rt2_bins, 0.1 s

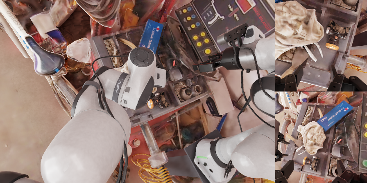R 361 -358 350, 44 11 -89, 12 -99 -7, 88. L 401 -168 142, -3 -25 -97, -98 -20 8, 59. Camera 209 153 929, 23 -35 -91, -45 -86 22

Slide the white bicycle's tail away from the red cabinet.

0 132 147 118 131 129 134 0 139 144 126 121 140 142 84
